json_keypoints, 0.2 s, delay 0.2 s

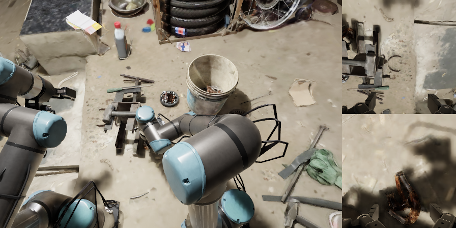R 363 52 25, 8 5 -100, -96 -25 -9, 88. L 376 337 411, 44 1 -90, 0 100 1, 88. Camera -120 -47 1004, 56 -2 -83, -7 -100 -2
{"right": {"points": [353.6, 45.6, 144.5, 414.6, 65.4, 29.7, 310.8, 38.7, 20.4]}, "left": {"points": [322.9, 336.2, 518.8, 376.2, 390.6, 411.6, 375.9, 283.0, 410.8]}}

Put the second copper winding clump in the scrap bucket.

{"right": {"points": [353.6, 45.7, 137.4, 414.4, 65.5, 22.4, 310.6, 38.8, 13.3]}}
